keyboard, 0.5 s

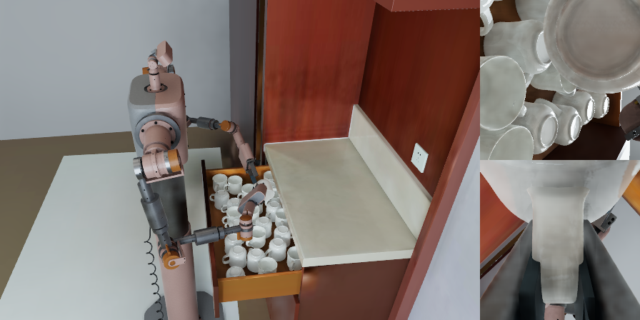R 77 1209 1547, 18 18 97, -68 73 -1, 9. L 72 1236 1654, 34 48 -81, 4 -86 -50, 78. Camera 1440, 0 56 83, 100 0 0

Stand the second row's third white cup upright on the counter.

R> a5 r23 w13 k7 q6 l11 x9 L> a2 f11 w6 i7 e10 l8
